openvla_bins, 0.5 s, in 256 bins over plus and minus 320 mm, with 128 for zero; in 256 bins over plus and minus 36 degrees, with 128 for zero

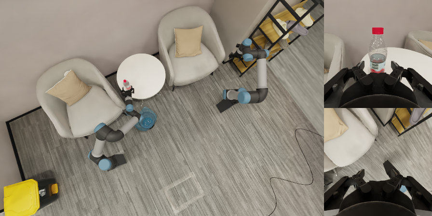R 774 -516 1779, 0 28 96, 97 24 -7, 85. L -391 -236 1865, -20 -85 49, 98 -20 5, 85. Camera 1869, 0 -25 -97

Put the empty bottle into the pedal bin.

128 128 128 128 128 128 255 126 120 133 128 128 128 255
